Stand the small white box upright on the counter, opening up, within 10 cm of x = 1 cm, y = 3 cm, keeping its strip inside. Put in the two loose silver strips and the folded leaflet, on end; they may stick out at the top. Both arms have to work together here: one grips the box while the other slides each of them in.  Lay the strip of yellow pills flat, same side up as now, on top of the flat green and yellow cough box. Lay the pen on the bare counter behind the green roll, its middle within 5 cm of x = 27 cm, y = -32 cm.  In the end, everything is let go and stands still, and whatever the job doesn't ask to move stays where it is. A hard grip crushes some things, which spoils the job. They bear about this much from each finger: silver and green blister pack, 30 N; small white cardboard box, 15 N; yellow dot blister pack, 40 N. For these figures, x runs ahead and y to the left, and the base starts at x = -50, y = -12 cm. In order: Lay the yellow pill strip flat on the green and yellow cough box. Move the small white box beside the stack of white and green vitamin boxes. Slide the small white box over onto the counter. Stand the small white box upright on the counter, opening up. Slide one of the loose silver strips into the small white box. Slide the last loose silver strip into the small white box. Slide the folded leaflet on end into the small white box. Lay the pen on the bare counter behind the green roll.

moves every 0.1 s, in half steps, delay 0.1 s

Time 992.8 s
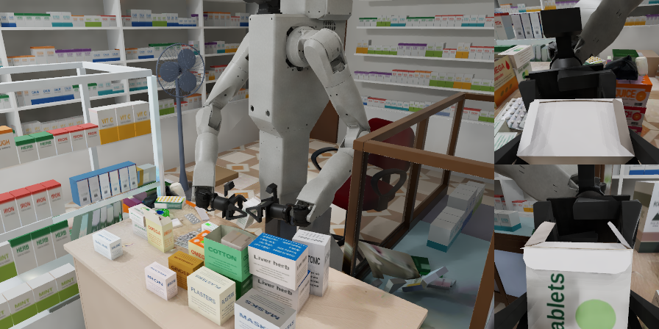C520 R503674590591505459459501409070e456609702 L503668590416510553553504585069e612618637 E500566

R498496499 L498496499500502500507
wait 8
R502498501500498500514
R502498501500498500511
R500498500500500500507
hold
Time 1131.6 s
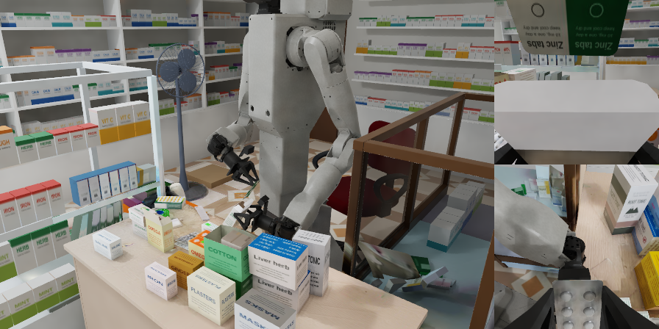C520 R508641584570554453445498417040e498625714 L491675595415483550550500586069e599622631 E500566

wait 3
R492512505
R486528507503502499500
R478542512
R473550516
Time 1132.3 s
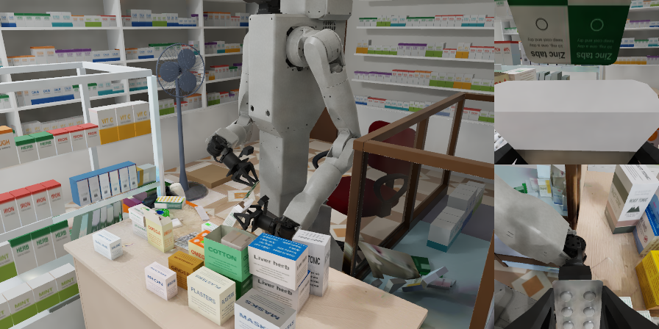C520 R507644585570554454445499416040e497625715 L491675595415483550550500586069e599622631 E500566

R469550518
R472550517
R474550519
R476548518
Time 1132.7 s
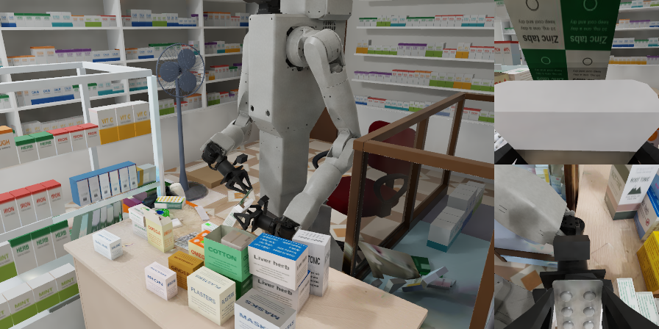C520 R501653588570554454445499416040e495625717 L491675595415483550550500586069e599622631 E500566

R487532513
R489528510
R489526510
R487524508
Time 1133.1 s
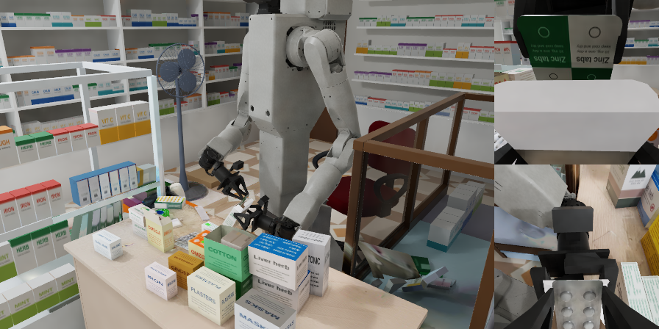C520 R498659590570555454445499416040e494625718 L491675595415483550550500586069e599622631 E500566

R490520505
R495518504
R497516501
R500514500
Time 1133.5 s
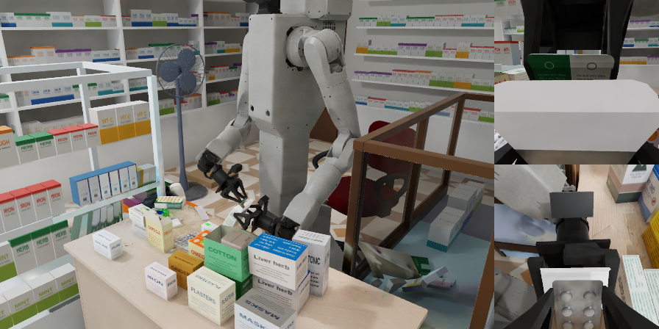C520 R496663591570555454445499416040e494625718 L491675595415483550550500586069e599622631 E500566

R505512496
R510508492
R513506492
R509502494
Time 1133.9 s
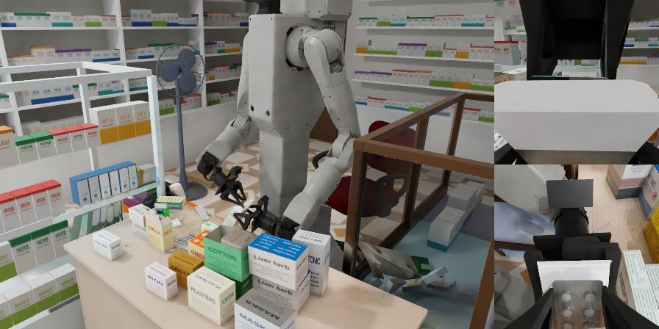C520 R496665591570555453445500417040e494625718 L491675595415483550550500586069e599622631 E500566

R508500495
R506500499
R504502501
hold
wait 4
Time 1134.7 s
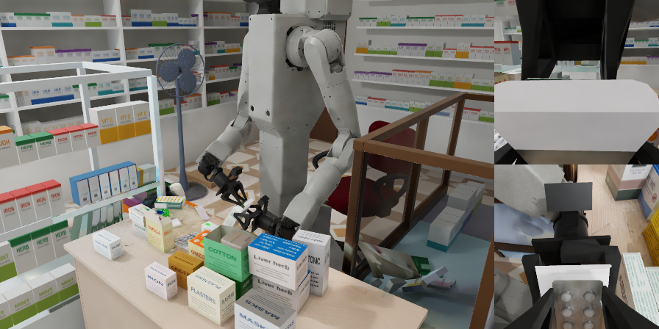C520 R497665591570554453444499417040e495625718 L491675595415483550550500586069e599622631 E500566

hold
hold
hold
R500498500502500501514
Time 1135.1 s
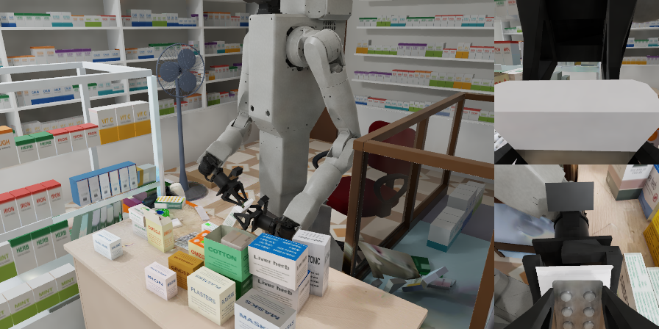C520 R497665591570554453444499417040e495625718 L491675595415483550550500586069e599622631 E500566

R500498500502500501512
R498496499500500500508
R498496499
R498496499
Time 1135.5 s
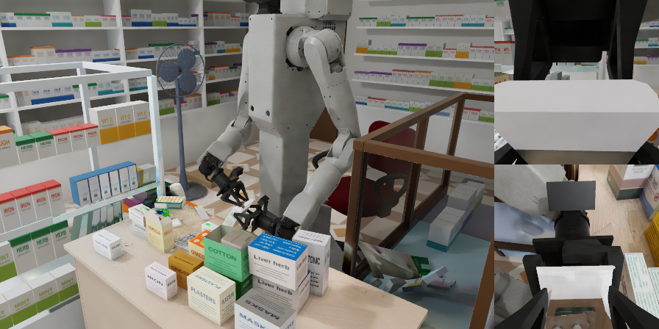C520 R497666591570555454445499417051e495625718 L491675595415483550550500586069e599622631 E500566

R498496499
R474460514
R450424529
R436418539502504504500
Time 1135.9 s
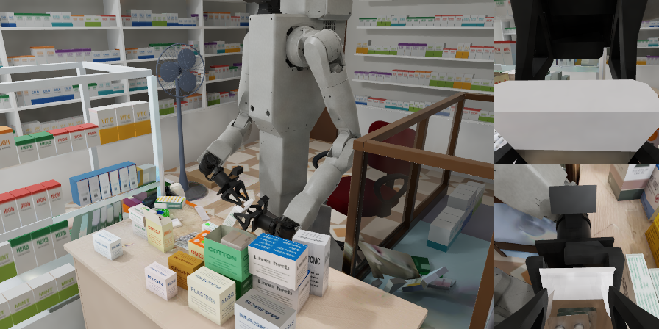C520 R497659593571554454446500416051e494625720 L491675595415483550550500586069e599622631 E500566

R424444546506508509500
R438484550517512514500
R447512552524516518500
R452528552527518520500
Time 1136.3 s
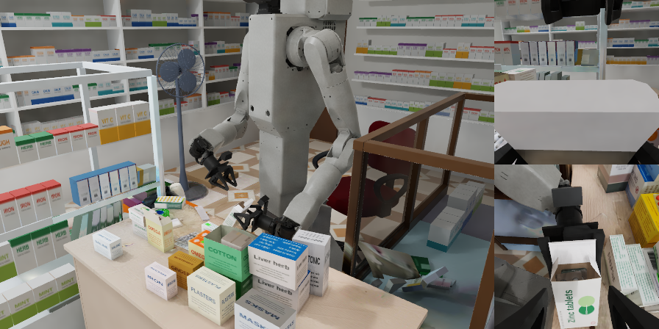C520 R484653600563562453439502421051e488624726 L491675595415483550550500586069e599622631 E500566

R453534553527518520500
R455538554526518522500
R453538553526520522500
R453536553527520520500
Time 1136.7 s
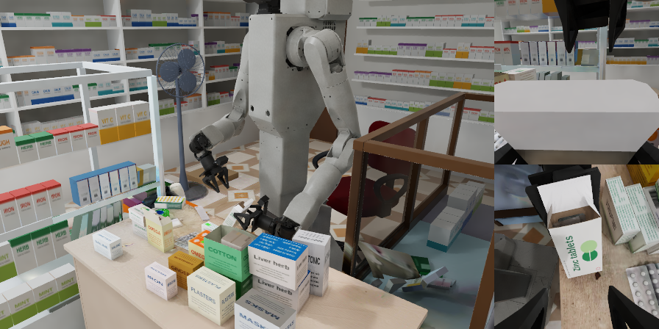C520 R473661611545580460427507432051e485622734 L491675595415483550550500586069e599622631 E500566

R453536553529520521500
R452534552528518523500
R452532552526518522500
R448530550526520522500
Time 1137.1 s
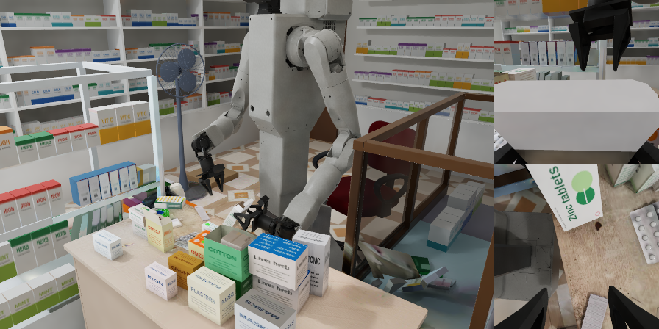C520 R466668620530591471419508442051e482620739 L491675595415483550550500586069e599622631 E500566

R446530550528520523500
R448532550528520523500
R448530547527520520500e506500499
R463518531516512513500e524508492
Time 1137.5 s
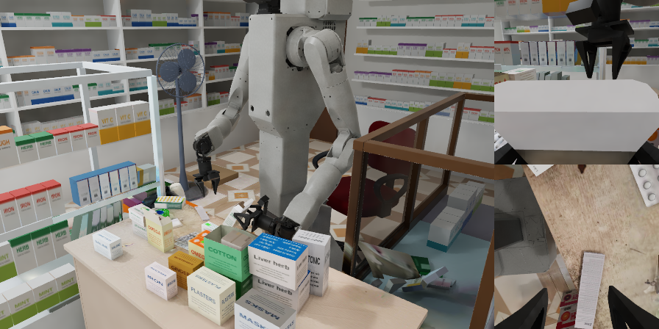C520 R455676631509599489410503456051e479619741 L491675595415483550550500586069e599622631 E500566

R477520521512510508500
R493526522512510508500
R485528523513510509500e529508488
R484526518510506507500e544514484
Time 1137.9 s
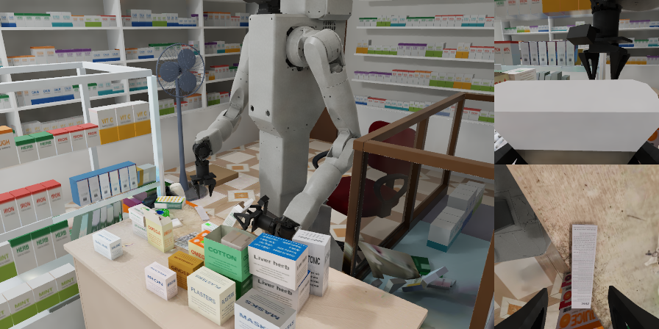C520 R450681636501600497407500463051e482620740 L491675595415483550550500586069e599622631 E500566

R497524505
R516524498
R508518503501502498500e544510484
R498514503e552512479
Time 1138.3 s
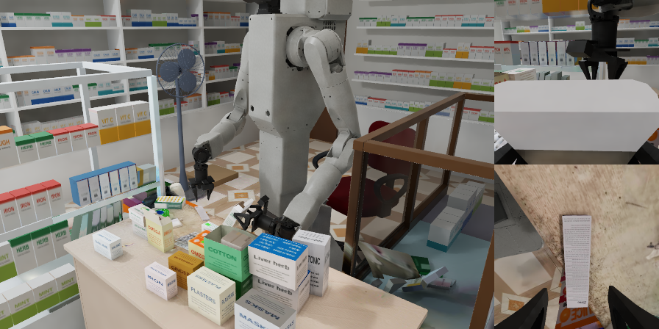C520 R449684636500600499407500464051e488622737 L491675595415483550550500586069e599622631 E500566

R506516502
R517516497501500498500
R505516503e538506482
R498508503e533506483
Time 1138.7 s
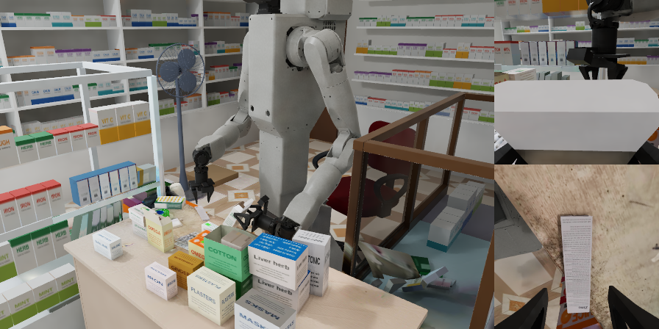C520 R448688637499600500407499465051e495624734 L491675595415483550550500586069e599622631 E500566

R504504501
R515500495
R503498499
hold
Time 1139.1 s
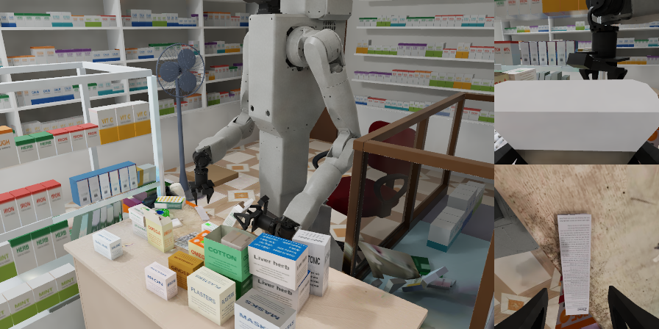C520 R449689637499600500406499466051e498625733 L491675595415483550550500586069e599622631 E500566

hold
hold
R501496503
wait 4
R501522498
R502542497501498498500
R502550501
R504530498e542506472
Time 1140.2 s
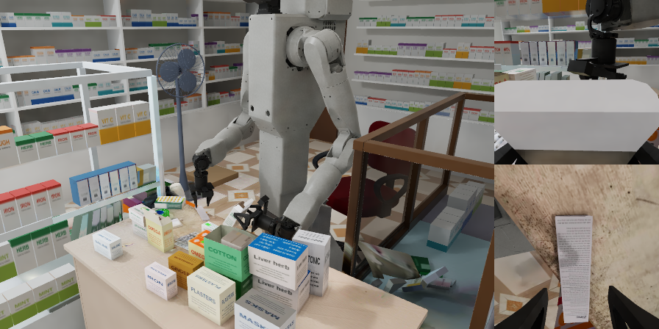C520 R449695637500600501407500465051e500625731 L491675595415483550550500586069e599622631 E500566

R502522497e547504471
R507522493
R515524491498498499500
R506520499
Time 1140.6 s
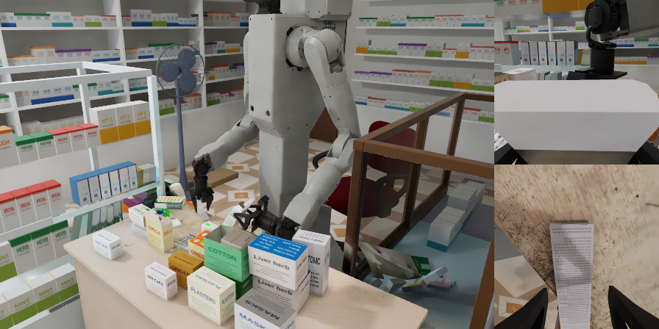C520 R449698636500600500406500465051e505626727 L491675595415483550550500586069e599622631 E500566

R500514500e525500480
R497514501e527500477
R504516498
R509514494
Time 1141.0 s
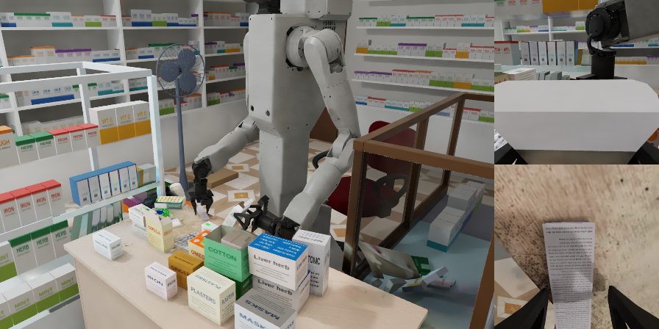C520 R448702637499600500406499465051e508626725 L491675595415483550550500586069e599622631 E500566

R504510498
R501506498
R500506500e511498490
R500506500e511498490
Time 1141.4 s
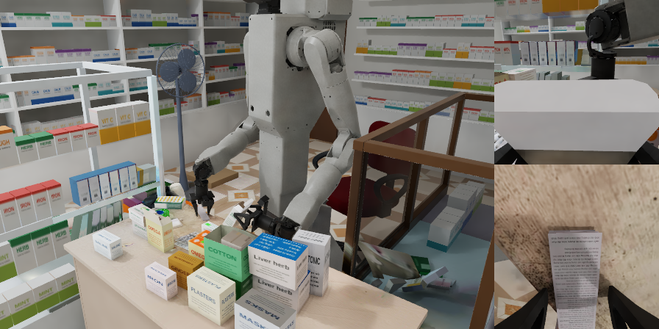C520 R449703637500600500407500465051e509626724 L491675595415483550550500586069e599622631 E500566

R505506496
R501506498
R500506500
R500506500
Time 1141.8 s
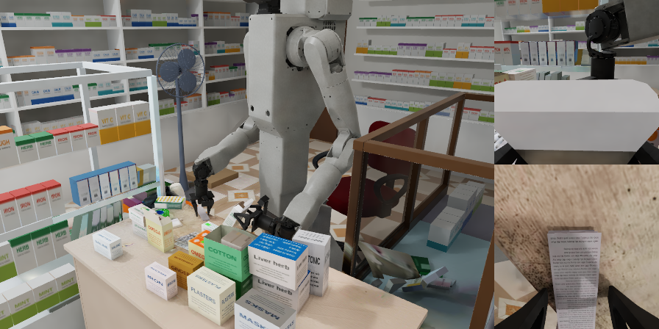C520 R449703637500600500406500465051e510626723 L491675595415483550550500586069e599622631 E500566

R501506498
R500506500
R500506500
R500506500
R500506500
R500506500
R500506500
R500506500501498503495
R500506500501498503495
R501506498501498503490
R498506499501498503490
R497504498501498503490
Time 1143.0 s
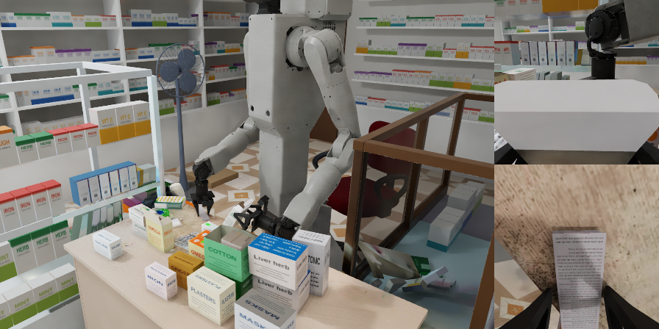C520 R450703637502600500406502465039e510626723 L491675595415483550550500586069e599622631 E500566

R493506496499498504490
R492506497499498504490
R492506497499500504494
R492506497499500504495
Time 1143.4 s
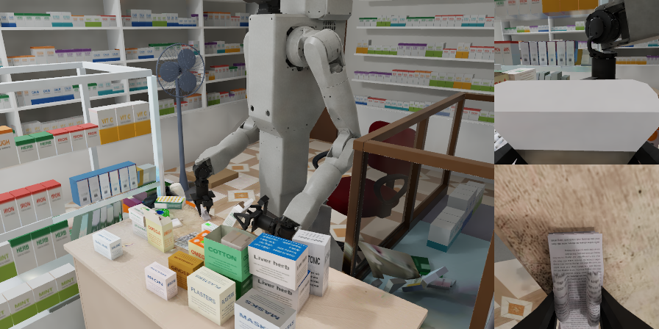C520 R450703637502600501407502464033e510626723 L491675595415483550550500586069e599622631 E500566

R492506497499498504495
R492506497499498504505
R492478497
R494448498
R502426494494496498500
R499418490489494495500
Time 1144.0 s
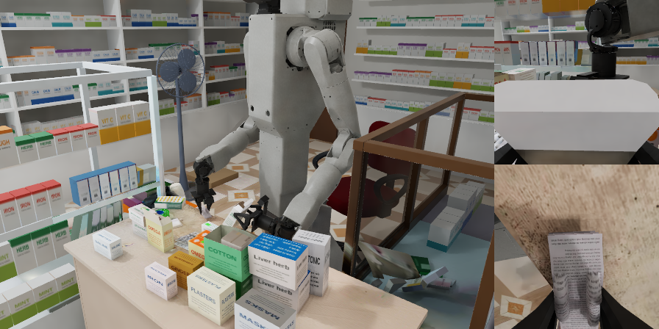C520 R451695635502600498407502462033e510626724 L491675595415483550550500586069e599622631 E500566

R498450496492496497500
R503454495488494492500
R514444490484488485500
R513446492484490487500
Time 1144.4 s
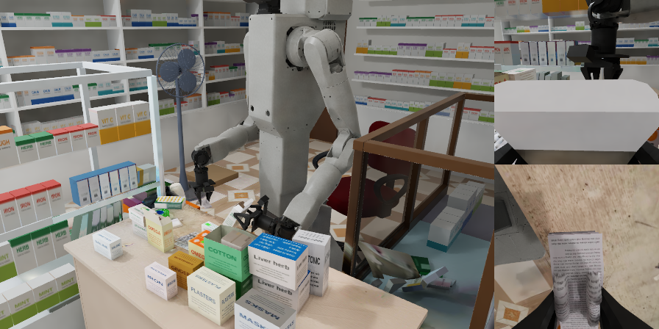C520 R454684633511599490410505457032e509626727 L491675595415483550550500586069e599622631 E500566

R506442487483490489500 Le508496491
R514436483479488484500 Le508496491
R513446487483490486500e471494522
R509442487483490486500e461492527 L501498503497500493500
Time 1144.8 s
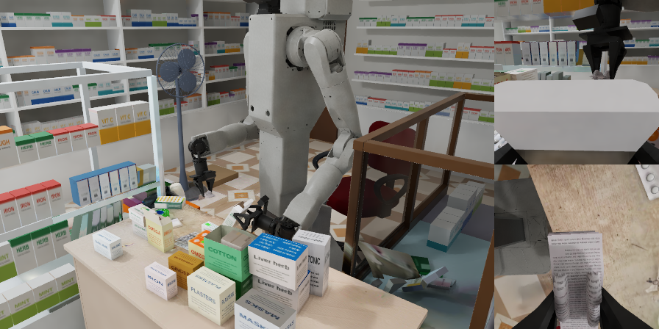C520 R457672630522595478414508450032e507626729 L491675594415483549550500587069e600622630 E500566

R508436491483486486500 L496496507495500490500
R498444489485490490500 L497496508494500491500
R503438481482490488500e459492516 L495494508493500486500
R515430477479488484500e448490521 L488492511488498478500
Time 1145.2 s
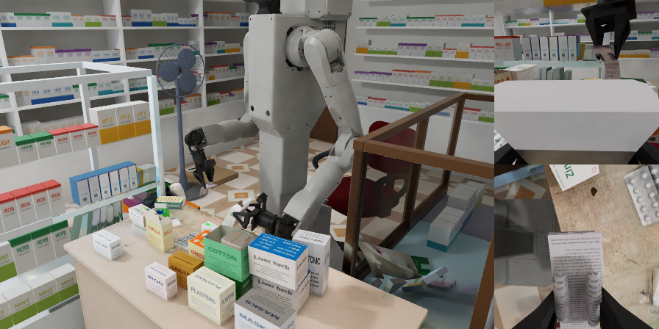C520 R459664629532590470419510443032e503625733 L490674595413489549549501587069e602621631 E500566

R505444489485488490500 L491488511489498481500
R496446488484492492500 L490488512489498481500
R515438474481488485500e457490508 L488492514486498474500
R522444469483488486500e446486513 L488488514488500478500
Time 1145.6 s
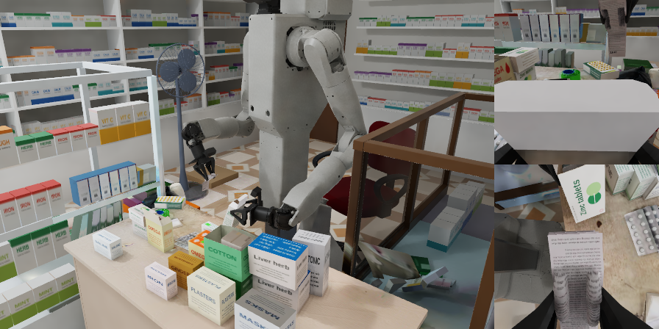C520 R464651624547579461426512434032e495624735 L486673596412510547547500588069e607620634 E500566

R516448468485488490500 L491486513491500485500
R505448467483494489500 L493494507493498486500
R522448459483492486500e463492490 L497496508493500486500
R537446450481488485500e454490489 L497496508495500492500
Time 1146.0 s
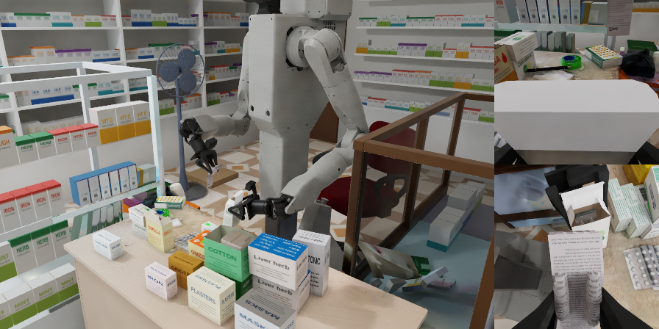C520 R468642619555571457431510428032e490623734 L485671597413521545546501589069e610619636 E500566

R528448454482488488500
R510448459483492489500
R526450453483490486500e470492473
R543446445479488484500e465492473
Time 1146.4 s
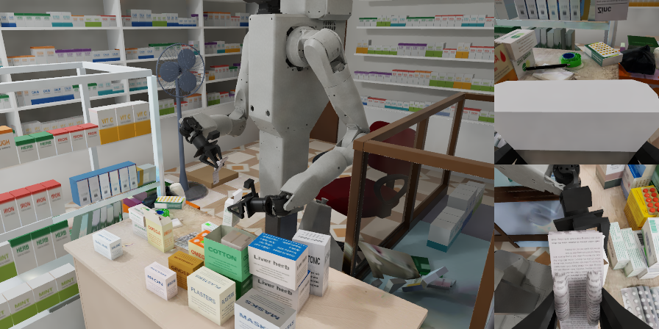C520 R474633610566559454438508422032e486623730 L484670598414523545546501589069e610618636 E500566

R533452453482488488500
R521470461485492490500
R529484464485492490500e487496480
R534488467488494490500e484494487
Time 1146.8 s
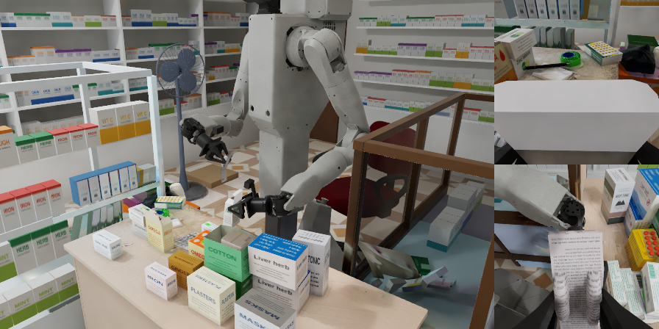C520 R482625602575547453445503416032e483622725 L485671598414523545546501589069e610618636 E500566

R524492478492494495500
R498496489
R498502489497500498500
R504508491e481492504
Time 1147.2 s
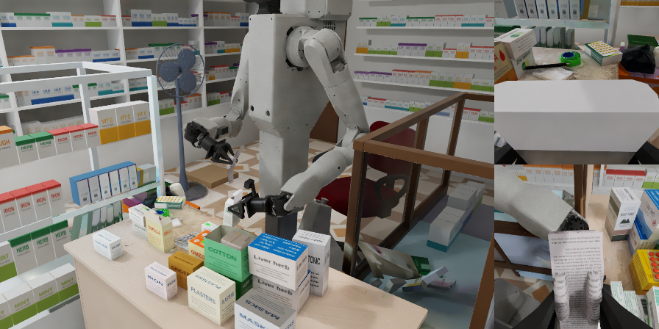C520 R488625599579541454449501414032e482622723 L485671598414523545546501589069e610618636 E500566

R504512491e477490506
R503512495497498501500
R495512497
R499512494
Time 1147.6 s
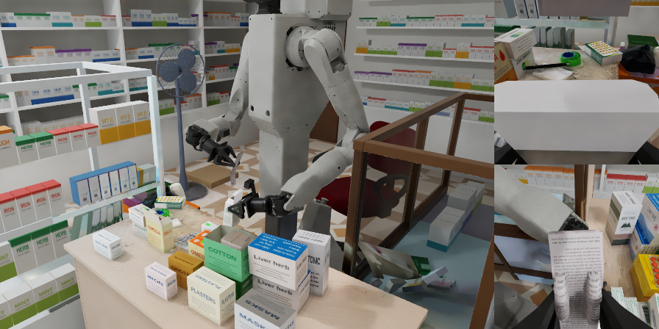C520 R490627597580539454450501414032e480622724 L485671598414523545546501589069e610618636 E500566

R502508494
R501504496e487494501
R498500496e486494503
hold
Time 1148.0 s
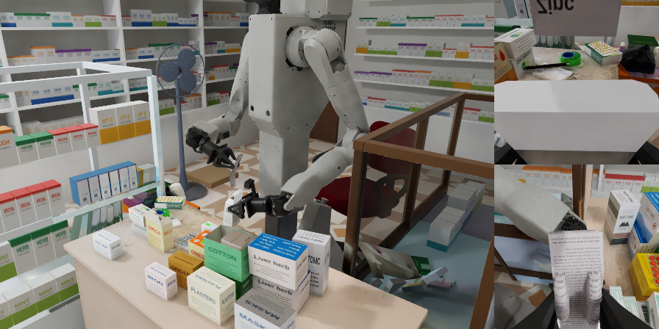C520 R490629596580538453449500414032e480622724 L485671598414523545546501589069e610618636 E500566

R491498499
R491498499
R492498497
R494496498
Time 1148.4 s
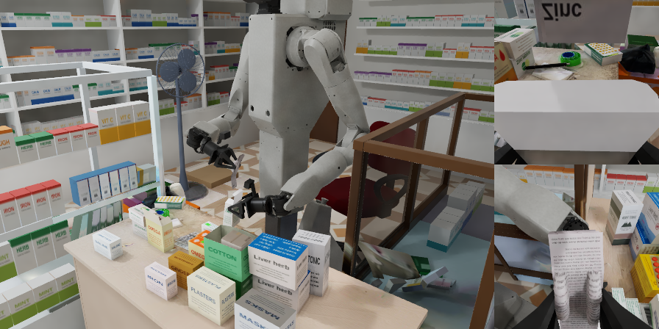C520 R491629596580539454450501414032e479621724 L485671598414523545546501589069e610618636 E500566

R496496499
hold
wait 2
R498512496
R498528496
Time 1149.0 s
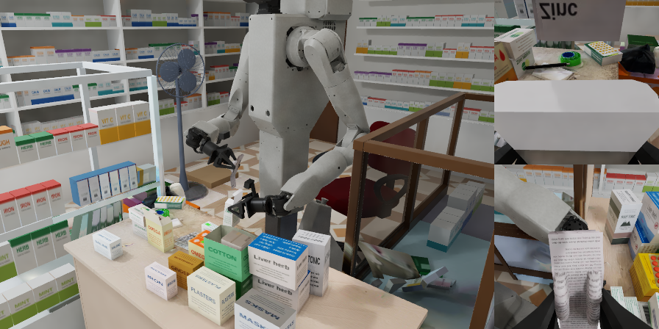C520 R490629596580539454450500414032e479621724 L485671598414523545546501589069e610618636 E500566

R498538496
R498540496503500499500
R498544499
R500550500
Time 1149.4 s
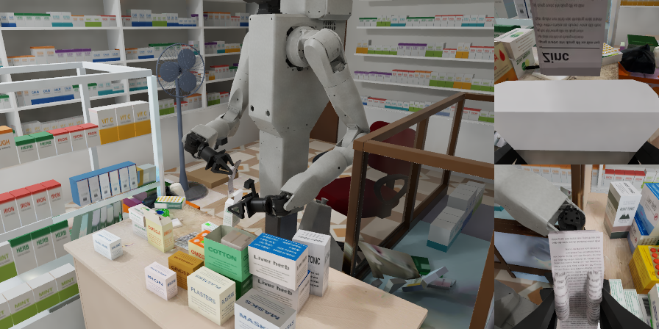C520 R487636596579539453449501414032e479621724 L485671598414523545546501589069e610618636 E500566

R502550501499500497500
R501552503499500494500
R504552505496500488500
R504552505492500483500e512502496
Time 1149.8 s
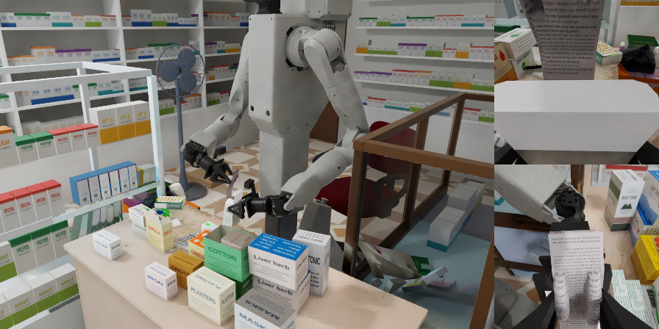C520 R486646596580538453449500414032e480622723 L485671598414523545546501589069e610618636 E500566

R507532504494500487500e506500499
R499528504497500491500
R501524503493500488500
R499532504494500487500
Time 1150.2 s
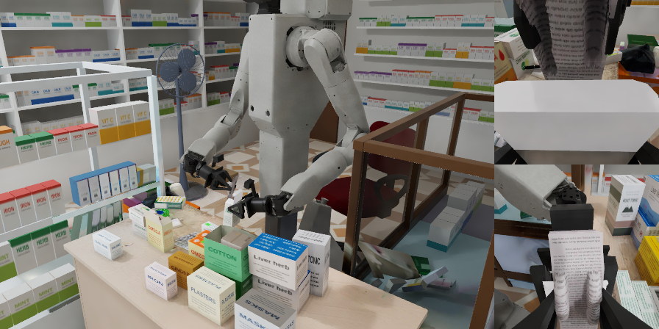C520 R486652597583528451449500414032e481622723 L485671598414523545546501589069e610618636 E500566

R501520503498500492500
R501516503499500494500
R498516503 L500496500
R498516503498500496500 L500496500
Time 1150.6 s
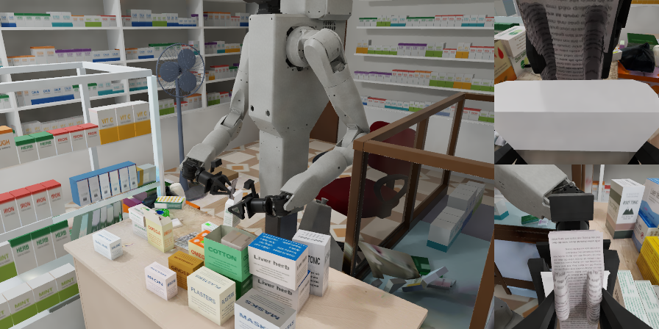C520 R485656597584522451449501414032e482622721 L485671598414524545547501589069e610618636 E500566

R498516503497500493500
R498514503497500493500e489494498
R499516502499500494500e487494498
R499510502
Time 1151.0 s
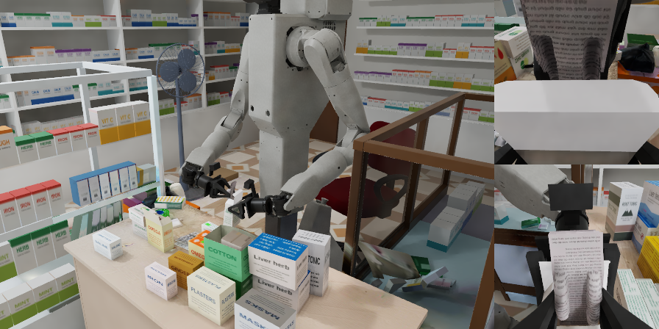C520 R486660598585517451450502413032e482622720 L485671598414524545547501589069e610618636 E500566

R496502499
hold
hold
hold
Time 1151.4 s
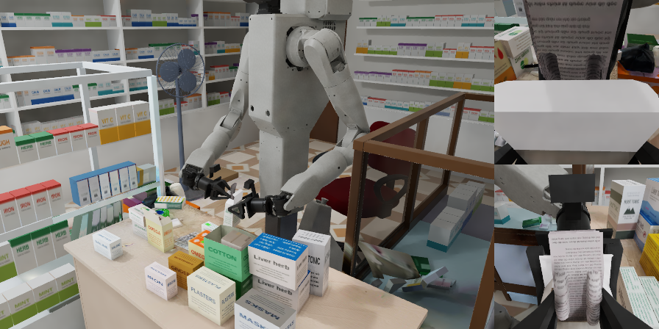C520 R485661598585517451450502414032e482622720 L485671598414524545547501589069e611618636 E500566

hold
R502498501498500499516
R500498500498500499516
R500498500500500500512
hold
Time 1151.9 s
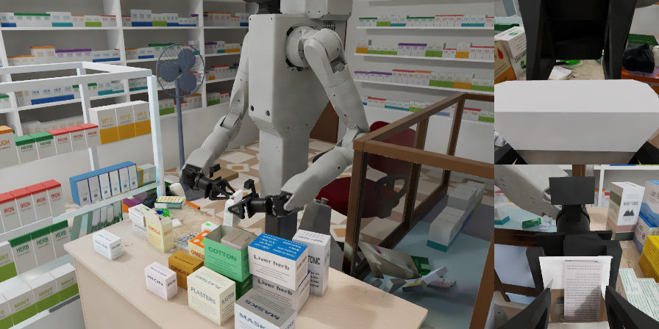C520 R485660598585516450450501414046e482622720 L485671598414524545547501589069e611618636 E500566

hold
hold
hold
R478484515
R455470525
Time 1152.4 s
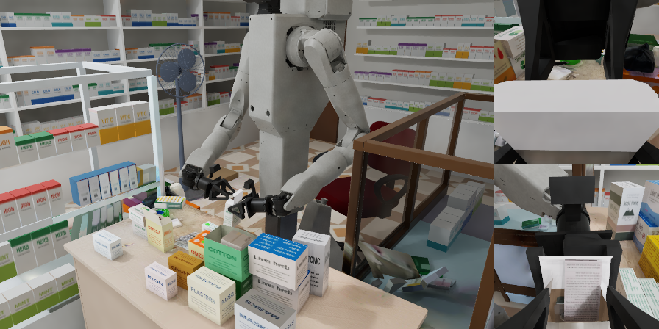C520 R485660598585516451450501414048e481622720 L485671598414524545547501589069e611618636 E500566

R440466533
R432470534504500505500
R438470533505498508500e442474534
R456476524503498507500e448476528
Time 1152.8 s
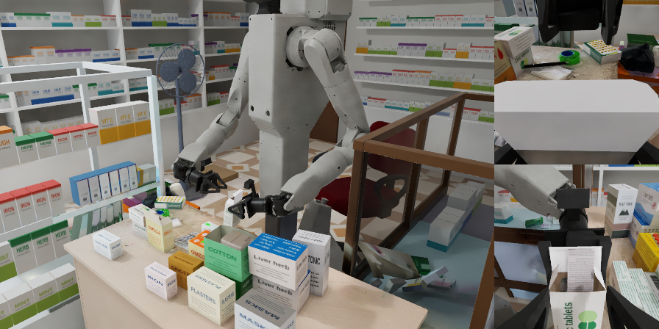C520 R473654605585518451450501413048e474620725 L485671598414524545547501589069e611618636 E500566

R449484519505496518500 L497504501498500496500
R446492517508496524500 L493512503495500492500
R448496514509492530500 L488524504491500485500
R447494511510490533500e437464509 L485534512489502481500
